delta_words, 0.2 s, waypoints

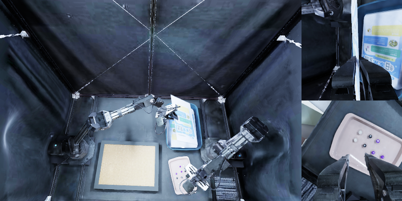R 260 1107 23, -24 95 -19, -63 0 78, 26. L 185 984 366, 72 63 -29, -67 74 -6, 1. Camera 1238, 3 90 44, 100 -3 0

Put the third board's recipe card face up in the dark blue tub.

R right 0 tipaway 0 open 1 L right 17 down 39 away 15 cw 5 tipright 5 close 1
